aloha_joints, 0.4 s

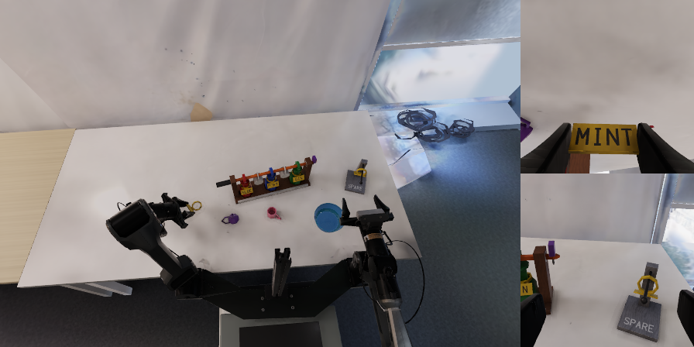R joints 0 0 1 0 13 -5, 185 -298 203, 99 -1 -16, 0 -100 9, 99. L joints 35 101 -35 -59 49 -38, 265 322 54, 36 -51 -78, 83 55 2, 47. Camera -183 39 1031, 52 -1 -86, -6 -100 -3
[0.608, 1.755, -0.613, -1.032, 0.858, -0.670, 0.48, 0.007, 0.002, 0.021, 0.007, 0.220, -0.079, 1.00]

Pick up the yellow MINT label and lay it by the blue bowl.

[0.569, 1.734, -0.592, -1.047, 0.820, -0.638, 0.43, 0.007, 0.002, 0.021, 0.007, 0.220, -0.079, 1.00]
